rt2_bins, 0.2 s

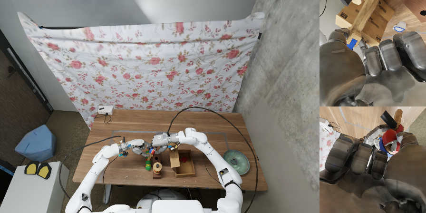R 431 101 291, -1 29 -96, -47 -85 -25, 28, tips -57 -145 233, -57 -186 236, -29 -144 135, -8 -146 131, 11 -151 124. L 432 124 250, -41 -67 -62, 90 -42 -14, 20, tips -66 151 222, -66 180 222, -32 151 125, -12 153 123, 9 160 116. Camera -103 62 1332, 67 0 -75, 0 -100 0

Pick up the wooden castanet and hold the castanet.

0 128 128 129 128 128 128 115 123 137 130 126 124 129 128 128 128 128 128 128 128 128 128 128 128 128 128 128 128 255 128 128 128 128 128 128 128 128 128 128 128 128 128 128 128
